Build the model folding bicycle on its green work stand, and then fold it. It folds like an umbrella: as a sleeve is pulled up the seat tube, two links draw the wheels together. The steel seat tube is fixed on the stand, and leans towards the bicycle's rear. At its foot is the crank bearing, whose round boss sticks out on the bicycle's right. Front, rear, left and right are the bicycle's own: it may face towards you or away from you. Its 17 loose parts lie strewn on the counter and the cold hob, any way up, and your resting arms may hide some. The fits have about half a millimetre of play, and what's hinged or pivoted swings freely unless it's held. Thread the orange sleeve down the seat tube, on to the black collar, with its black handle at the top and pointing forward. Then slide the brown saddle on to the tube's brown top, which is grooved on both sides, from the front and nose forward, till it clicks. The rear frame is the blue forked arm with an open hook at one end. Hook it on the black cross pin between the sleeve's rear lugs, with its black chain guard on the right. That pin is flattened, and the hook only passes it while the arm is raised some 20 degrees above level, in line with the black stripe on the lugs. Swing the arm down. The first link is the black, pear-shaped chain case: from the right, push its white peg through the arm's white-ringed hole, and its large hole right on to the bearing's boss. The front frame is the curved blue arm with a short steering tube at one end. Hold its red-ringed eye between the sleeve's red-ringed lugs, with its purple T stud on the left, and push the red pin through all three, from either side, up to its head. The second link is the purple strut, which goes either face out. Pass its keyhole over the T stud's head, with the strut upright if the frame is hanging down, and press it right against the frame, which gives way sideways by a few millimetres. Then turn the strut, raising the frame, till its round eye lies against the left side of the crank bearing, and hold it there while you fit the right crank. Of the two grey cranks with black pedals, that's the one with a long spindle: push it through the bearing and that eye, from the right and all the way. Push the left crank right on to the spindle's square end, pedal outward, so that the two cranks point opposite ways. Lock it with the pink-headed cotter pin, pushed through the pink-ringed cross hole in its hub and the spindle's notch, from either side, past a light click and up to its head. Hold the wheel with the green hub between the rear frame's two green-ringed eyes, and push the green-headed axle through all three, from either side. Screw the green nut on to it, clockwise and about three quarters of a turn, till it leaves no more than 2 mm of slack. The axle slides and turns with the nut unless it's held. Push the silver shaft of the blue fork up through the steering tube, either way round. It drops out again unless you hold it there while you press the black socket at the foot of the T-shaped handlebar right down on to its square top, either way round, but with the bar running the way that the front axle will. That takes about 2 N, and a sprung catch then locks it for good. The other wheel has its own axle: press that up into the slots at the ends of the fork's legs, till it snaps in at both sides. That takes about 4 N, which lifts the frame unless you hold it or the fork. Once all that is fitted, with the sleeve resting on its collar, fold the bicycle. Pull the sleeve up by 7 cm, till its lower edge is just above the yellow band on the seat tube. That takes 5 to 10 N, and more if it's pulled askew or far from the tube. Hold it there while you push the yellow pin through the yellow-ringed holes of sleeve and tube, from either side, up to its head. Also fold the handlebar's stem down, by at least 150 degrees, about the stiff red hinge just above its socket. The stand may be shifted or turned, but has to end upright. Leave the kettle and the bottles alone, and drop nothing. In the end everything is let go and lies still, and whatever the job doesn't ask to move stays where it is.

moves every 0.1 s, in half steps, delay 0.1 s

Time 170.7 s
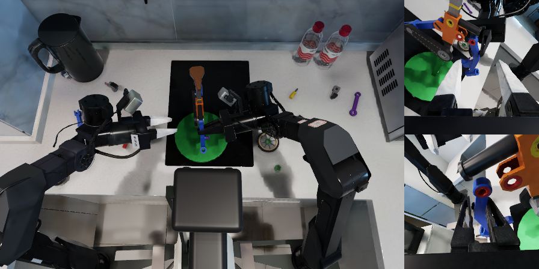C571 R500679311403513480494569572013 L483664311592531525538450422039

hold
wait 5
R501500503497500501490
R503502503496502501490
R501504509
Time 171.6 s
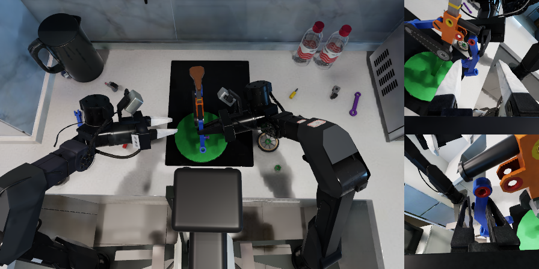C571 R500679311403512480494569572013 L484665311592531525538450422039

R503504511
R499504508
R498502506
R503500505
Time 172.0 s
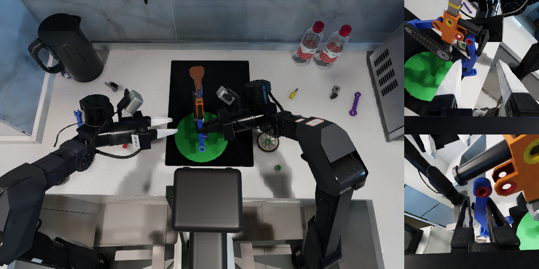C571 R499679312403512480494570572013 L484665311592531525538450422039

R506500506
R507502504
R506504506
R503504503
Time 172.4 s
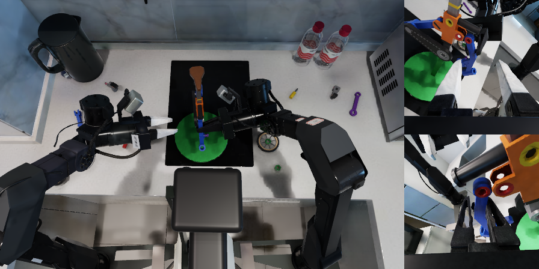C571 R499679313403512480493570572013 L484665311592531525538450422039

R501504504
R503502505
R505502506
R503502511
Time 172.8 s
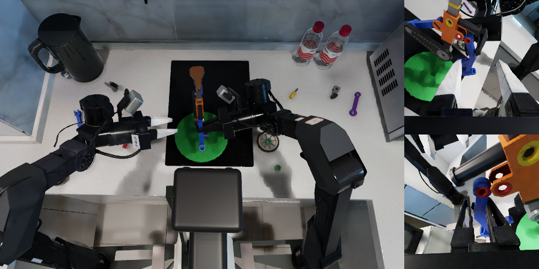C571 R499679313403511479493570571013 L484665311592531525538450422039

R501504517
R501504517
R500500500500500500490
R500500500
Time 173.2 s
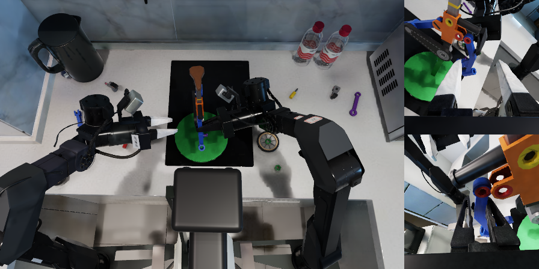C571 R499679313403510477491571570013 L484665311592531525538450422039

hold
hold
R504500501501504498490
R509500499501506496490
R508502496501506496490
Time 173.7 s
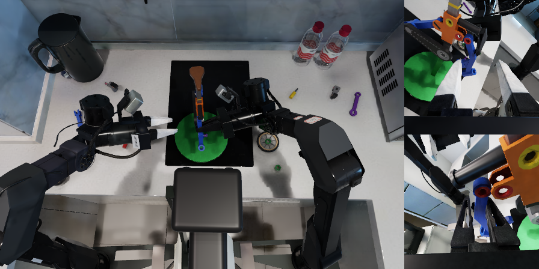C571 R499679313403511478492570571013 L484665311592531525538450422039

R508498496501504498490
R505498497
R504496499
hold
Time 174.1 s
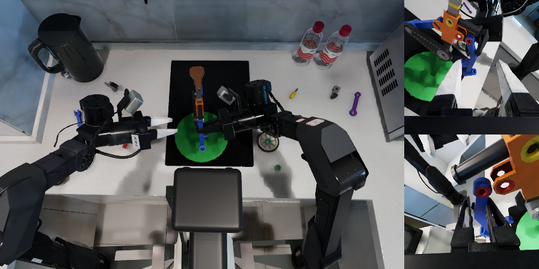C571 R499679312403512480494570572013 L484665311592531525538450422039

hold
hold
hold
hold
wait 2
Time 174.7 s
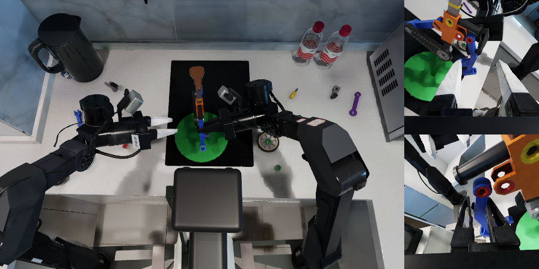C571 R500679312403512481494569572013 L484665311592531525538450422039

hold
R501502503
R503504505498500499490
R498504506
R494502505
R499500504
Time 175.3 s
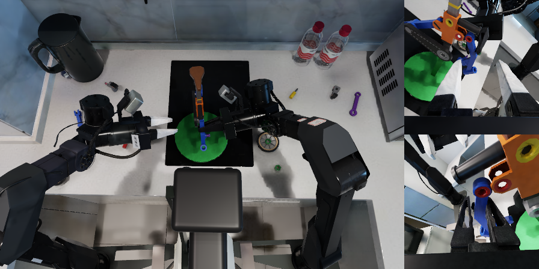C571 R500679313403512481495570571013 L484665311592531525538450422039

R503500505
R503504505
R503508505
R499510504
